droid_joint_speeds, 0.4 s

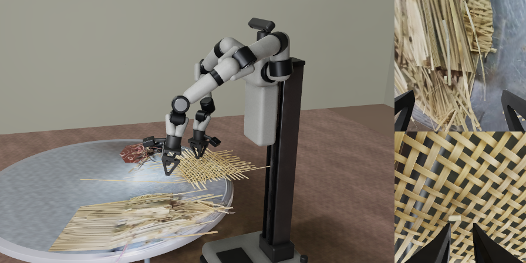R joints -30 57 -82 -131 -52 37 -66, 251 -91 26, 1 1 -100, 81 58 1, 22. L joints -85 26 -108 -50 105 43 -12, 507 269 160, 20 -5 -98, -29 -96 -1, 89. Camera 910 1703 847, -32 -88 -34, -94 34 0

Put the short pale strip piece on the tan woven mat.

[-0.21, 0.26, 0.29, 0.00, 0.28, -0.57, -0.03, 0.83, 0.00, 0.00, 0.00, 0.00, 0.00, 0.00, 0.00, 0.00]
